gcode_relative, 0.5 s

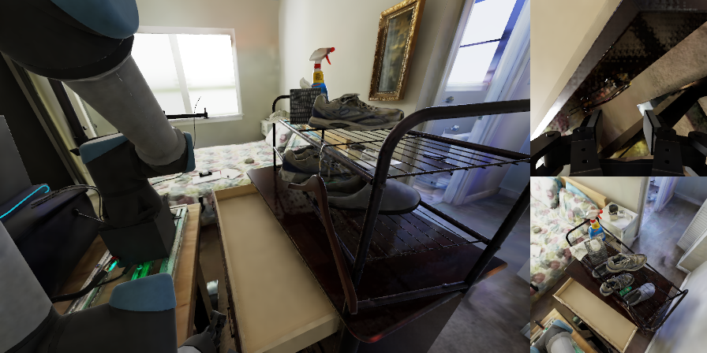R 207 -292 -80, 23 65 -73, -51 -56 -66, 36. Camera 283 -555 442, 21 88 -43, 97 -26 -5

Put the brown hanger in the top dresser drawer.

G91 G1 X-15.6 Y20.7 Z41.4 A-16.1 B-5.3 C2.9 S49.1
